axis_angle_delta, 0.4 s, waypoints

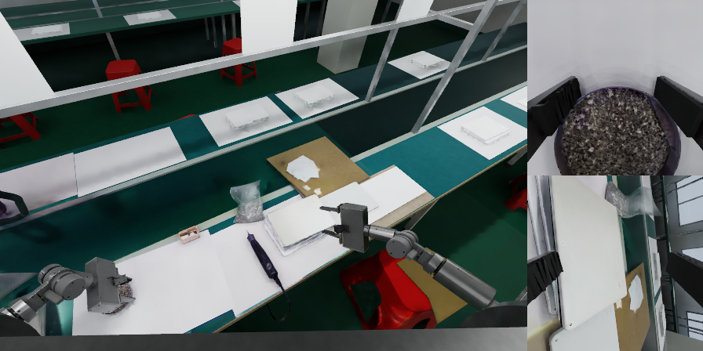R 580 -274 154, 54 69 -49, 55 15 82, 96. L 367 470 23, 15 -31 -94, -90 -44 0, 71. Base. Camera 60 -2 1017, 66 -3 -75, -2 -100 2

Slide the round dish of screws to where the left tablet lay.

right position: 0.0 0.0 0.0; rotation: -0.71 -0.38 0.60 0.1
left position: -0.9 1.8 0.0; rotation: 0.88 0.47 0.03 5.9; gripper: 7.0
